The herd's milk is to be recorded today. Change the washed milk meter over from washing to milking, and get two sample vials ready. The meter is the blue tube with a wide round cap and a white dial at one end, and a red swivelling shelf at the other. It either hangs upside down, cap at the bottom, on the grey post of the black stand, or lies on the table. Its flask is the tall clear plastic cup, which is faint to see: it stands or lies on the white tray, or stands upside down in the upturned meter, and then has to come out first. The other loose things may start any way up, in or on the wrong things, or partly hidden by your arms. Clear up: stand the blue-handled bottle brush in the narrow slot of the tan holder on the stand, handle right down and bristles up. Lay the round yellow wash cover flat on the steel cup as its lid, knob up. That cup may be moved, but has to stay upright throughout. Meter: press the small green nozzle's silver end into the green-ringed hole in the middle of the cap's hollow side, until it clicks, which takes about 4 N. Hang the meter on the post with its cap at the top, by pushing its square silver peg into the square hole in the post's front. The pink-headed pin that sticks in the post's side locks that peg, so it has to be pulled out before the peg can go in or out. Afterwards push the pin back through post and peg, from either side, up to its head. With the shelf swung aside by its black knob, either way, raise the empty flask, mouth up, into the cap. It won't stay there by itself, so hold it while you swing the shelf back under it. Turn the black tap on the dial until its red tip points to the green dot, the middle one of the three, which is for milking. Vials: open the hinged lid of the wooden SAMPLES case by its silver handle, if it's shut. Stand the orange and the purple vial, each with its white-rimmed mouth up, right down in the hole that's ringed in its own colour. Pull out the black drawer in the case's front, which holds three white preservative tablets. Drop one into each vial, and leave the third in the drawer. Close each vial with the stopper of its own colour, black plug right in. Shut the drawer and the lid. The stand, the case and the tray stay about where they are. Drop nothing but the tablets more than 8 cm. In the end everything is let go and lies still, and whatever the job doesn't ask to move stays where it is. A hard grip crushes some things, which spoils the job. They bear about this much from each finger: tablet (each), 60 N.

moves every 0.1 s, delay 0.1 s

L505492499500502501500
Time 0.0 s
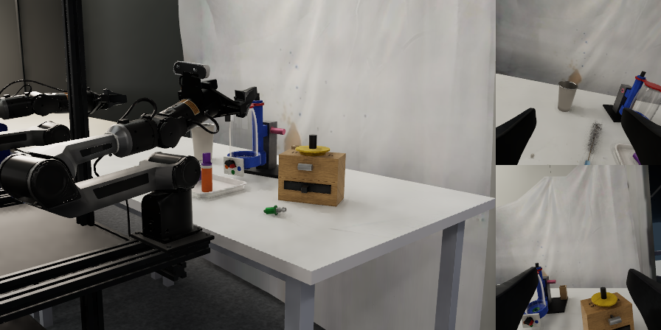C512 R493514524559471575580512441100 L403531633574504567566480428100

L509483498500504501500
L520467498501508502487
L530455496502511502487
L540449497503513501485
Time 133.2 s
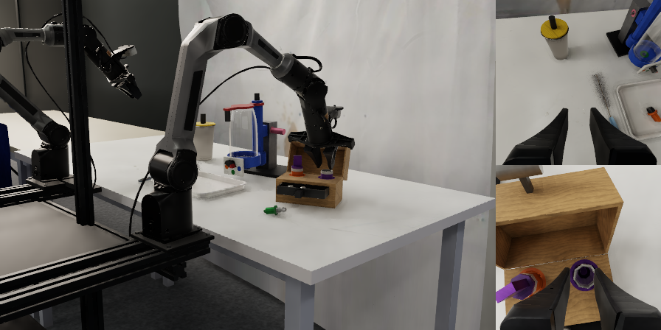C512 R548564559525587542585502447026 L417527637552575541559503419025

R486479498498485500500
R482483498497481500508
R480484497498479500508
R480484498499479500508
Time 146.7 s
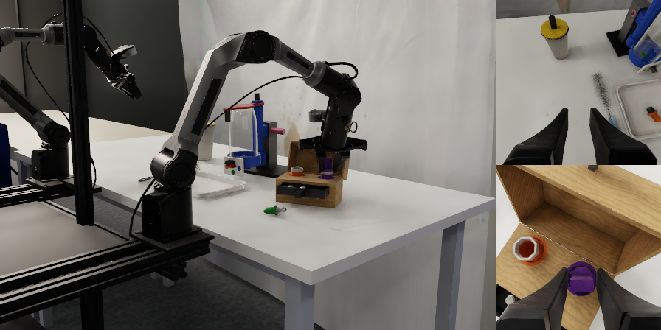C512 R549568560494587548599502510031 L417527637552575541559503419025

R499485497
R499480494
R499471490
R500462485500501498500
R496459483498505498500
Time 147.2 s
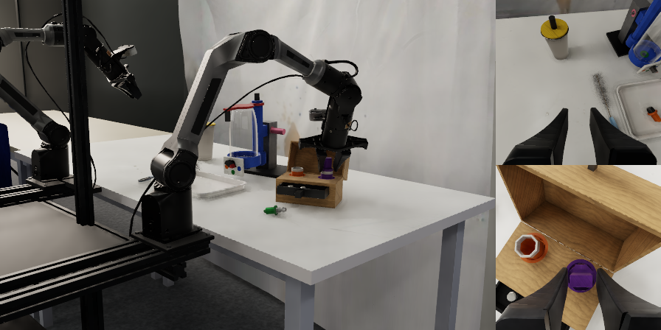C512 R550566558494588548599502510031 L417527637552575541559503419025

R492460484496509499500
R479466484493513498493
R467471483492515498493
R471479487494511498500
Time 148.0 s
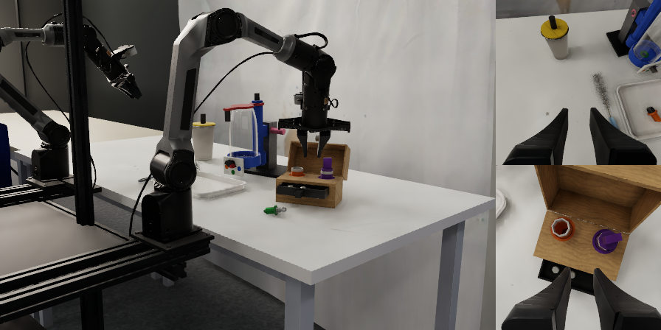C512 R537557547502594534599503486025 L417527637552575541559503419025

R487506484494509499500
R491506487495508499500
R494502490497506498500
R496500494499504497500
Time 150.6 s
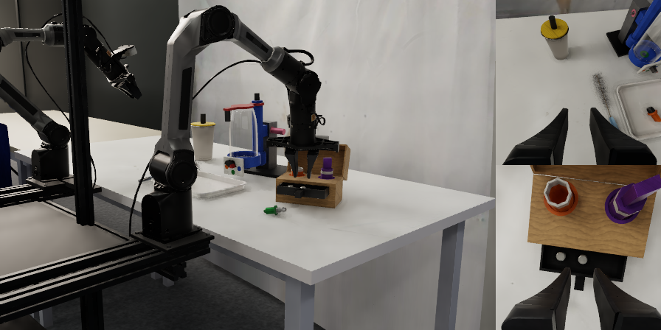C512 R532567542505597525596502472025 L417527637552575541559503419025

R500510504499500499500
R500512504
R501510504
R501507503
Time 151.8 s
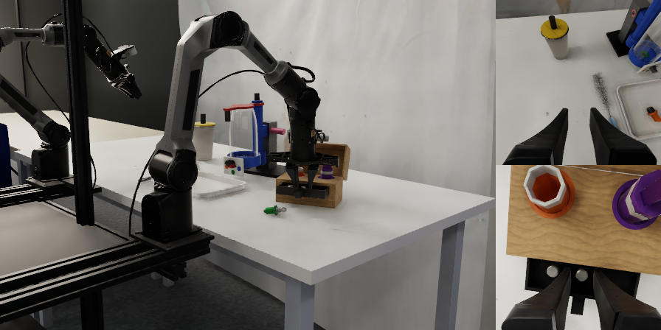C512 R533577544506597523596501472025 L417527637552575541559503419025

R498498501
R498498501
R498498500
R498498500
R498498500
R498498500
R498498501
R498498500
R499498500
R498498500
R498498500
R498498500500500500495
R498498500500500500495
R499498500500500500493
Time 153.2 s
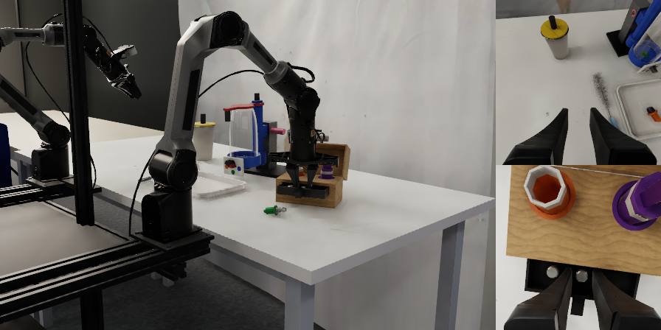C512 R533577544506597523596500473022 L417527637552575541559503419025

R499498500500500500493
R499498500500500500493
R499498500500500500494
R500498500500500500495
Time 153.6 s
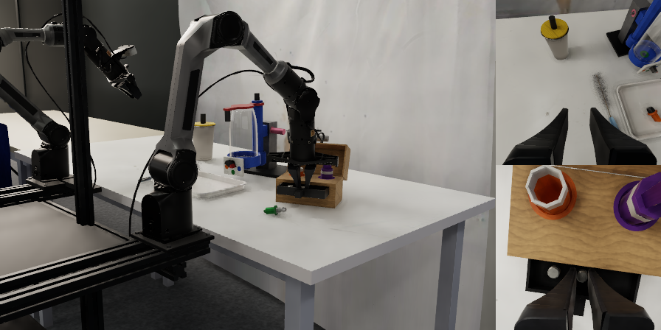C512 R533577544506597523596500473012 L417527637552575541559503419025

R500498500500500499495
R500498500
hold
R500498500500500500506
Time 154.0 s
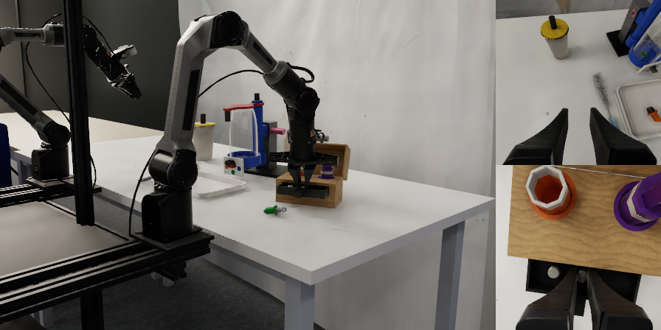C512 R533577545506597523596500473012 L417527637552575541559503419025

hold
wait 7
R500494500
R500489500
R500480503501500499500
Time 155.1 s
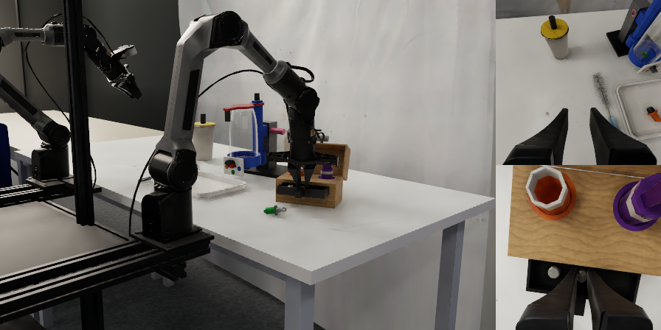C512 R533576545506597523596500472012 L417527637552575541559503419025

R501473505502500499500
R502471519505498498500
R501472531508497497500
R499478538509497497500
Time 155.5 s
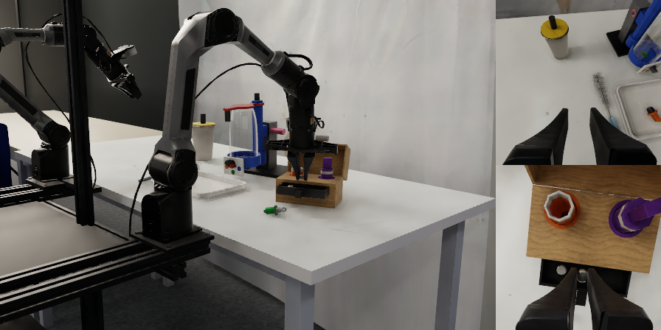C512 R532569547506596526596501474012 L417527637552575541559503419025

R498482538510498497500
R498486533509498498500
R501489527508499498500
R502494524507499498500
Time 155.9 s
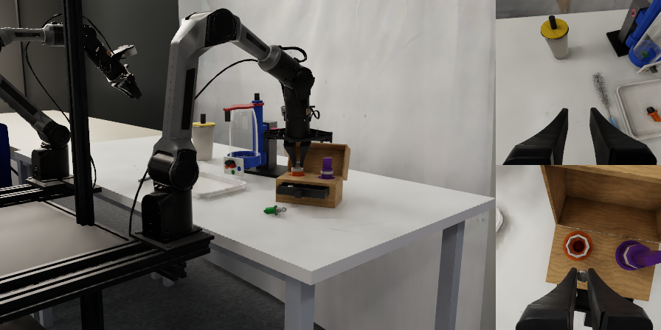C512 R531563558508594534597501477012 L417527637552575541559503419025

R502499520506500499500
R502501518505500499500
R502501514504499499500
R503503510503499498500
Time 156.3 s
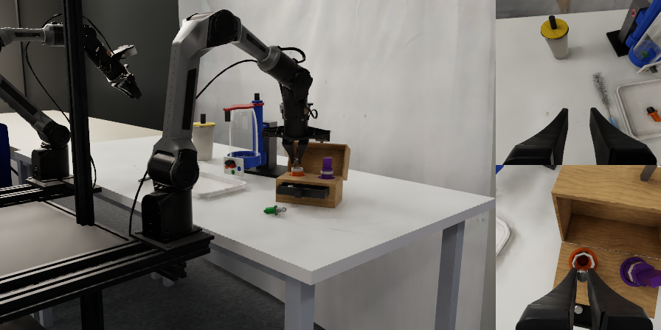C512 R530563563508592538597502477012 L417527637552575541559503419025

R504505508
R504508506
R503510504
R502509503
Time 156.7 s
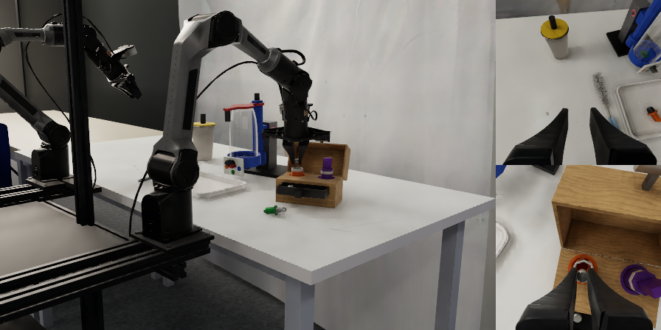C512 R531564565509591540597500478012 L417527637552575541559503419025

R501506502
R501504502
R501503502
R502503502
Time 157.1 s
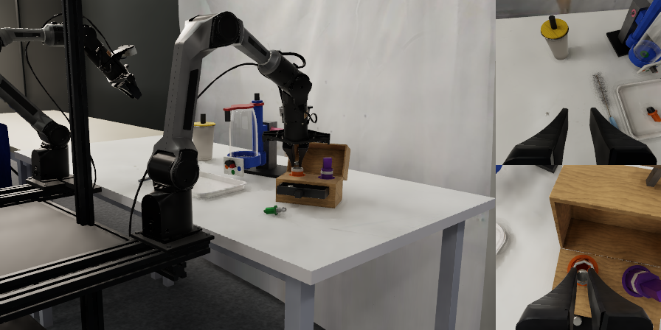C512 R531565565509591540597500478012 L417527637552575541559503419025

R501503502
R501502502
R501502501
R501502501
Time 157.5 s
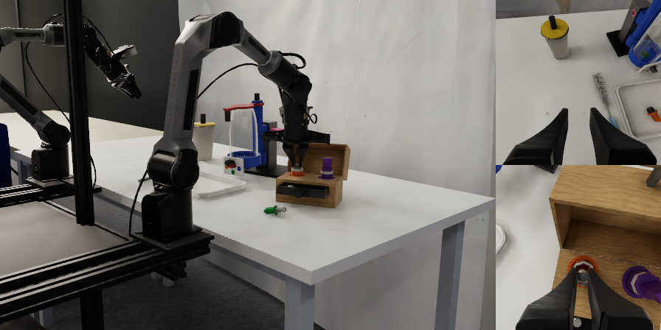C512 R531566566509591540598500478012 L417527637552575541559503419025

R501502501
R501502501
R501502501
hold
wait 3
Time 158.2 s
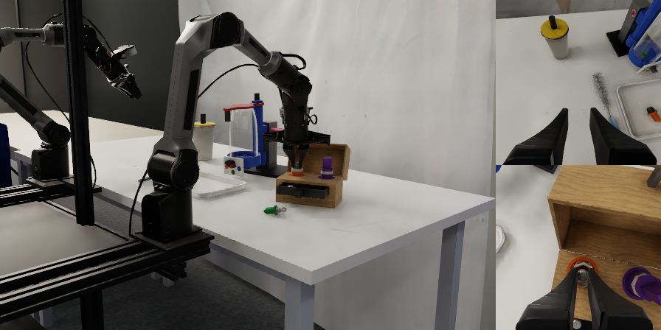C512 R531566566509591541598500478012 L417527637552575541559503419025

R500500500500500500515
R500500500500500500515
R500500500500500500509
hold
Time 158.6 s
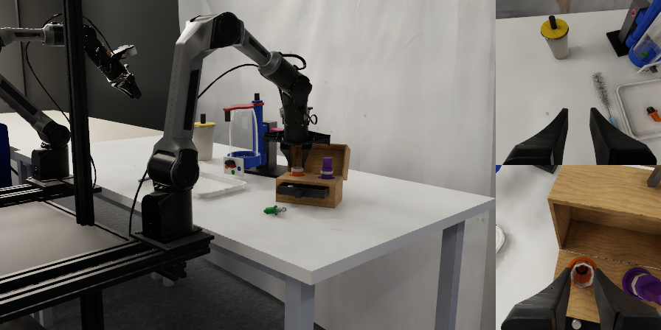C512 R531566566509591541598500478026 L417527637552575541559503419025

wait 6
R500495500
R500491499
R500486492498502501500
R500480485497502501500
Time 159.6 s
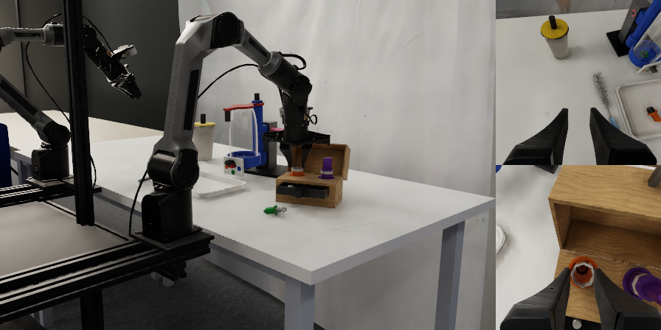C512 R531566566508591541598501478026 L417527637552575541559503419025

R500483472494504501500
R501489460491506501500
R501495460491506502500
R499500457490507503507
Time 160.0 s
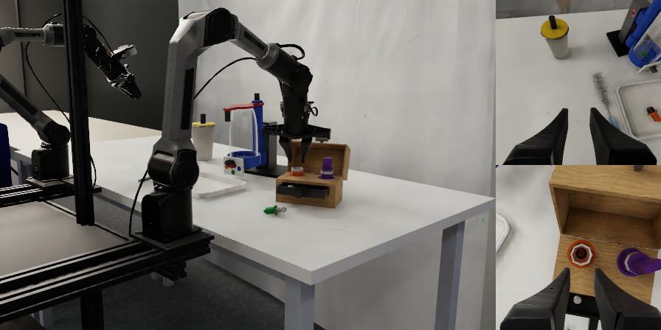C512 R530562558508593535597501474026 L417527637552575541559503419025

R497502455490507503507
R496502454490508502500
R498500468493505501500
R498501473494504501500
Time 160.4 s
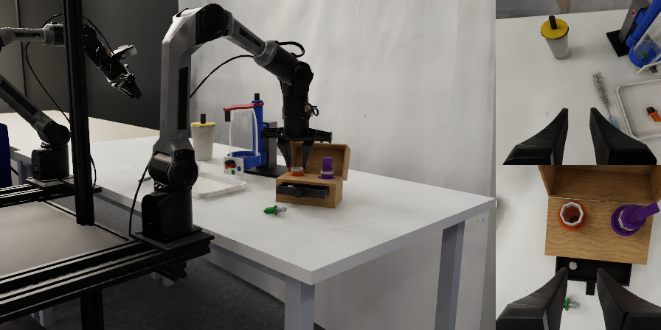C512 R529563546507596525595502468033 L417527637552575541559503419025

R498503475494504501500
R497504474494505502500
R498503476494505501500
R499500482496503501500
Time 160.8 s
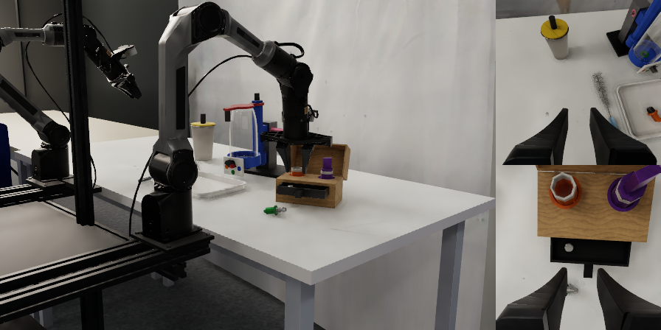C512 R528564539506598520593501464033 L417527637552575541559503419025

R500502488497502500500
R500504492497502500500
R501506493
R502507494
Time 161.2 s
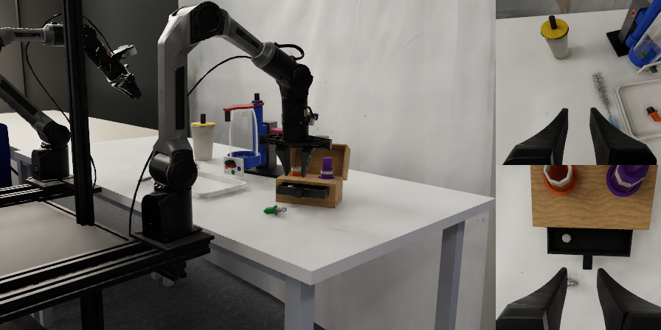C512 R527566537505598518593502463033 L417527637552575541559503419025

R502509495
R502509495
R502506496
R502503496
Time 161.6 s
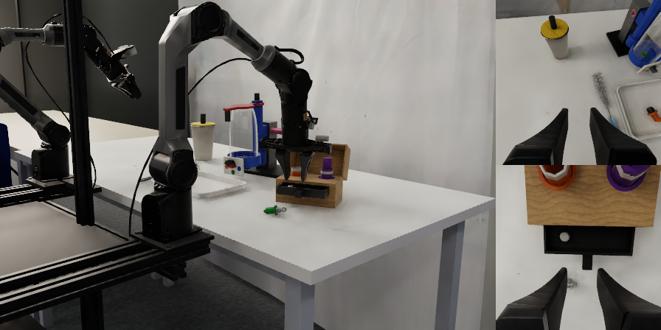C512 R527568536506598517592501462033 L417527637552575541559503419025

R502501497
R502501497
R502501496
R502501496
R502501497
R502501497
R502501497
R502500496
R502500496
R502500497
R502500497
R502503497
R503506496
R504511497
R504515497
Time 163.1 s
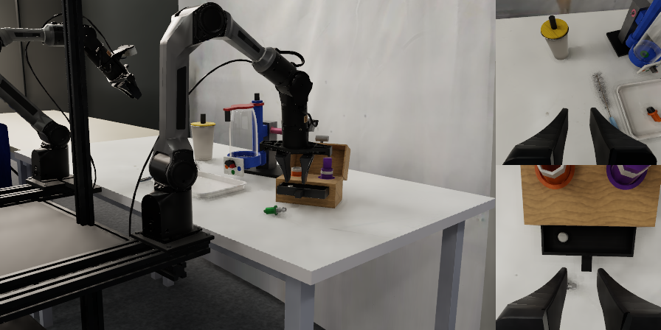C512 R528569536506598517592501462033 L417527637552575541559503419025

R504517498
R504515499
R503513499
R502508499
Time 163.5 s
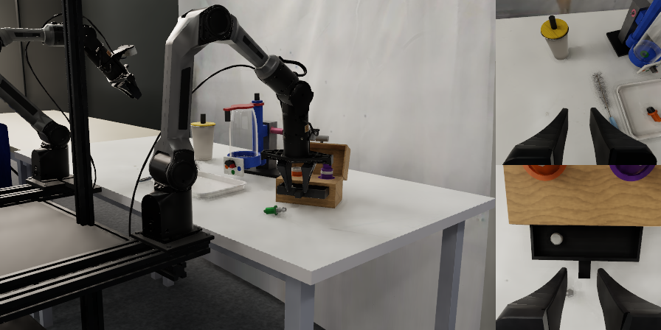C512 R529575536506599516592500461033 L417527637552575541559503419025

R502507499
R501507500
R501508501
R501509501
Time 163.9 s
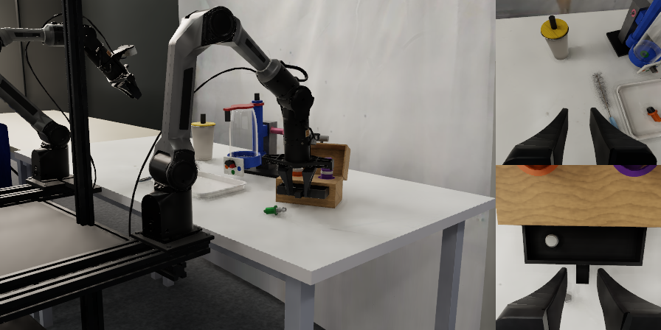C512 R529577536507599516592500461033 L417527637552575541559503419025

R500507501
R500504501
hold
hold
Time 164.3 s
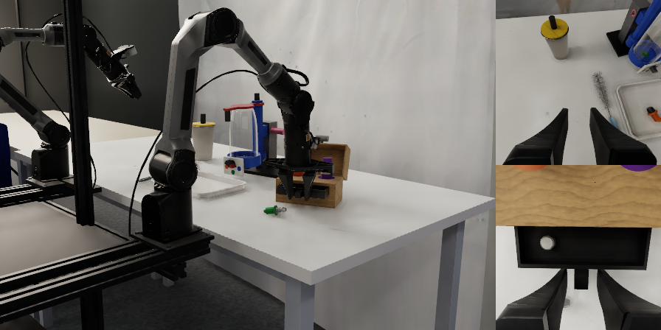C512 R529579536507599515592500461033 L417527637552575541559503419025

hold
R499500500500500500467
R499500500499500500467
R500500500499500500482
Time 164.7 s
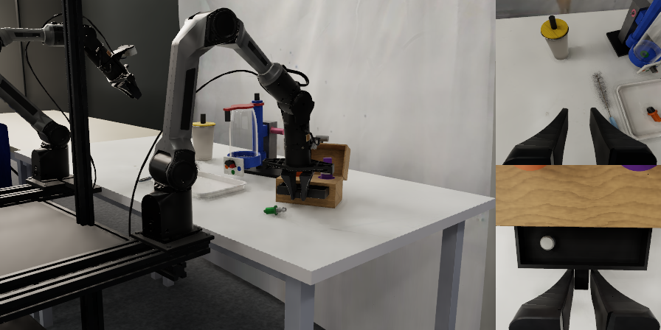C512 R529579536507599516592500461016 L417527637552575541559503419025

R500500500500500500487
R500500500500500500487
R500500500500500500487
R501500502
R502500504
R504499509
R506499513
R507499516
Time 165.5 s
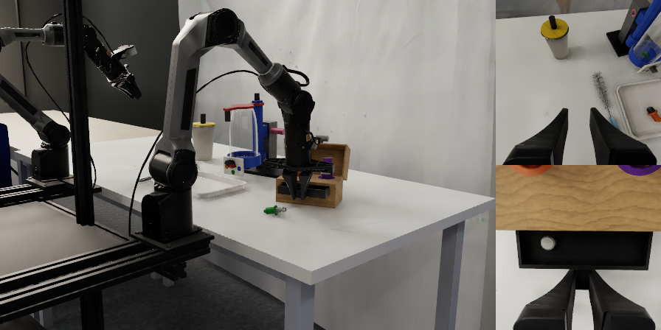C512 R530579537507599516592500461014 L417527637552575541559503419025

R508499518
R506499512
R505499511
R505499511
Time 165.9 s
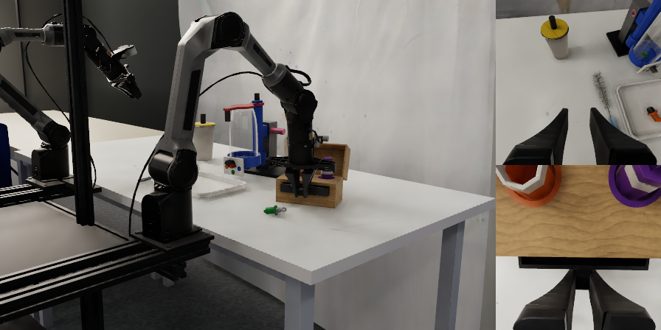C512 R532579542506599516592500461014 L417527637552575541559503419025

R505499511
R504499508
R504499507
R504499509
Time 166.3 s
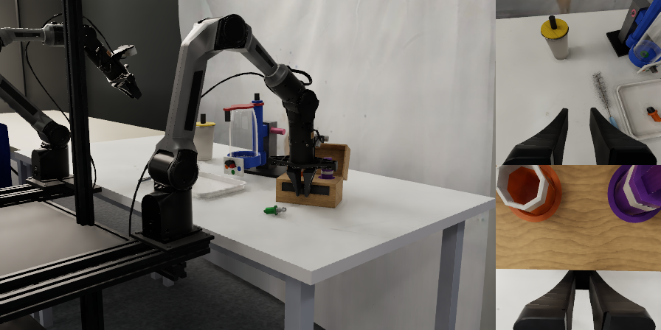C512 R533579544506599515592500461014 L417527637552575541559503419025

R505499511
R506499513
R505499511
R504499509
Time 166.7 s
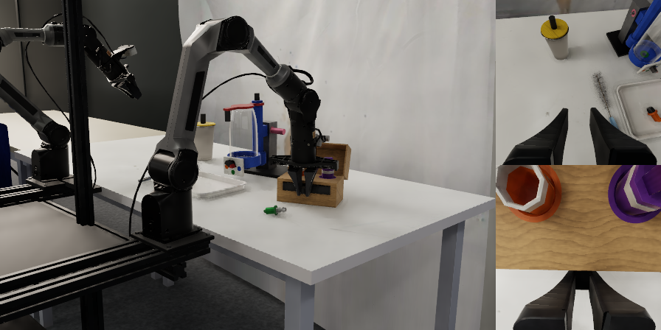C512 R534579545506599514592500461014 L417527637552575541559503419025

R503499507
R503499506
R503499506
R503499506
R503499506
R503499506
R502499505
R502499504
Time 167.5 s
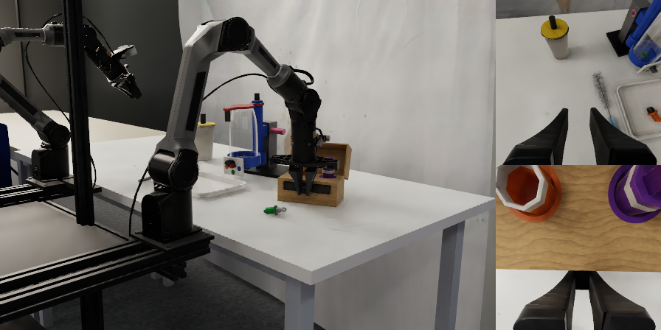C512 R534579546506599514592500461014 L417527637552575541559503419025

R502499503
R501500503
R501499503
R501499503
R502499503
R502499503
R501499503
R501500503
R501500503
R501499503
R501499503501500499517
R501499503501500499517
R501499502501500499512
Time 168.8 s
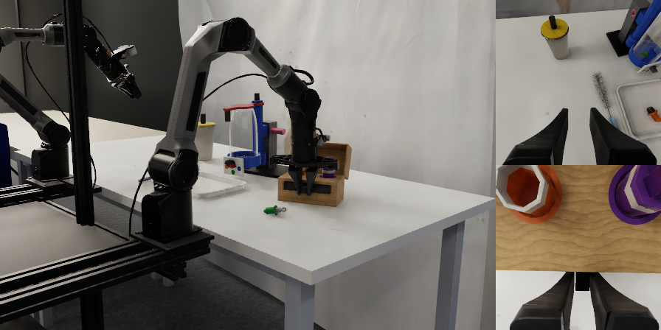C512 R534580547506599515592500462023 L417527637552575541559503419025

hold
R500498498
R500498498
R500493497
R500488497
R499478495
R498468493
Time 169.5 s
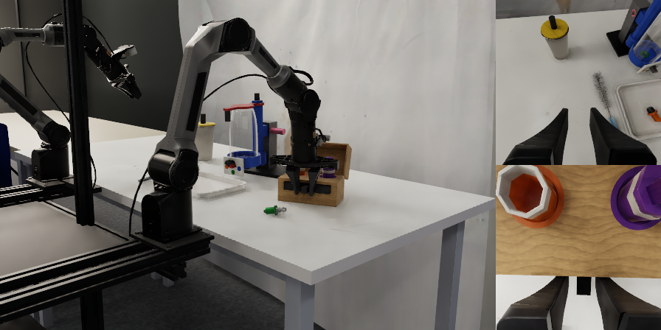C512 R534579548506599515593500462029 L417527637552575541559503419025

R496465495499497498500
R495467497498494496500
R493473500496489494500
R491478503495485492500
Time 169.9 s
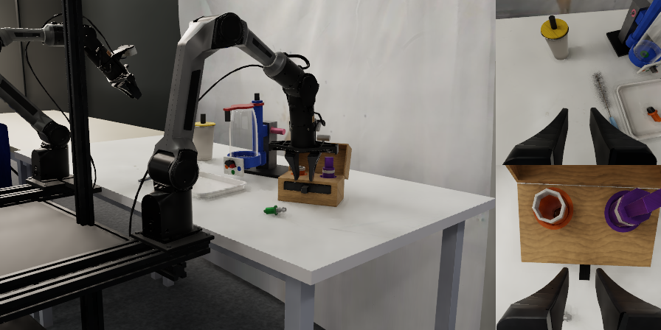C512 R534570549508598516594498465029 L417527637552575541559503419025

R490483505494482490500
R490485506494480489500
R491487506493480489500
R492488506493480488500
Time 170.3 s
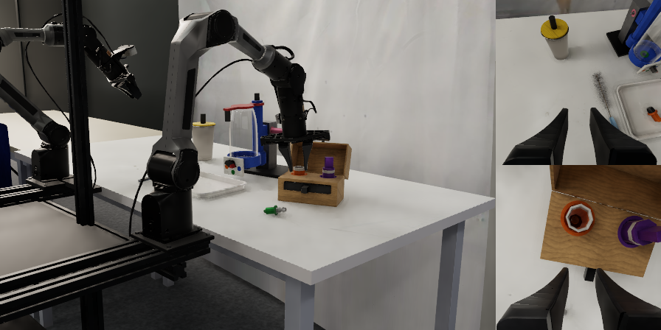C512 R530565553515598513598487485029 L417527637552575541559503419025

R492490505494480488500
R492491505494480488500
R491493505494480489500
R490494506493480489500
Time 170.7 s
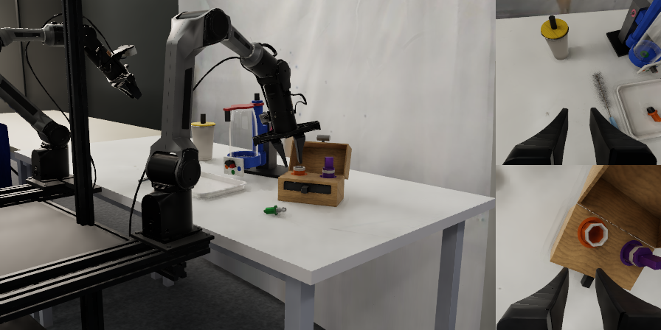C512 R528563558524596512596475509029 L417527637552575541559503419025

R490495506493480489500
R490495506493480489500
R489496506494480489500
R489496506494480489500
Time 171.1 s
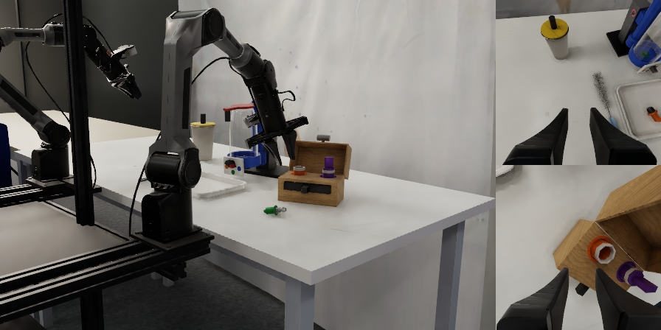C512 R524563562531594513588466532029 L417527637552575541559503419025

R488497507494479489500
R488498507494479489500
R488498507494479489500
R487498507494480489500
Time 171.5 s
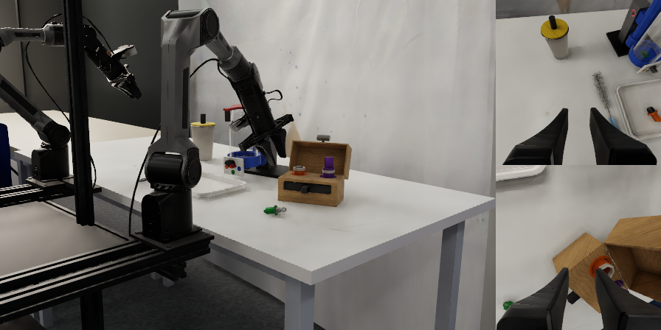C512 R519563567538591516574460554029 L417527637552575541559503419025

R487499507494480489500
R486499507494480490500
R485500507494479490500
R484500507494479490500
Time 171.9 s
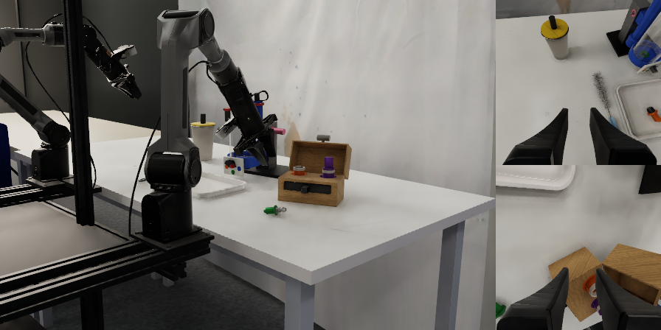C512 R513564572542588521555457572029 L417527637552575541559503419025

R484501507494479490500
R484501507494479490500
R483502506494479490500
R482503506494479490500
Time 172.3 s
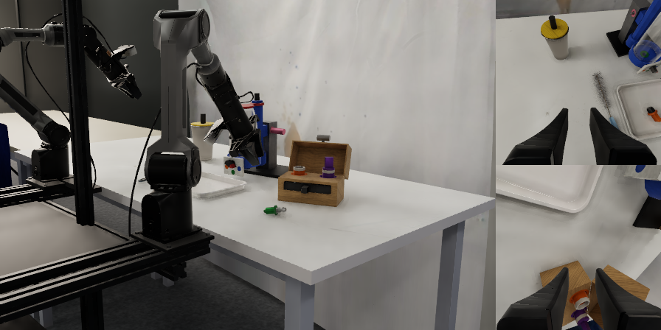C512 R506565577544585527531457585029 L417527637552575541559503419025

R481504505494479490500
R481505505494479490500
R480505505493479490500
R480506504493479490500
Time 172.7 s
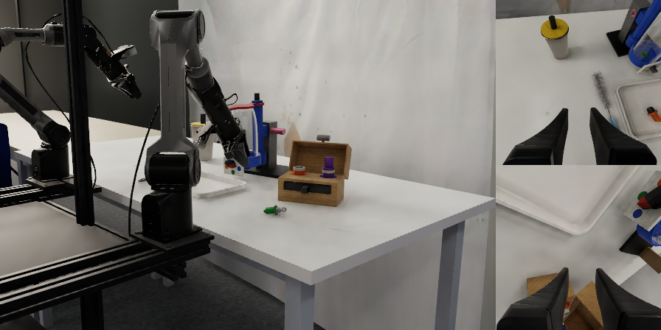C512 R499566581544583534506459591029 L417527637552575541559503419025

R479506503493479490500
R479507502494480490500
R478507502494479489500
R478507502494479489500
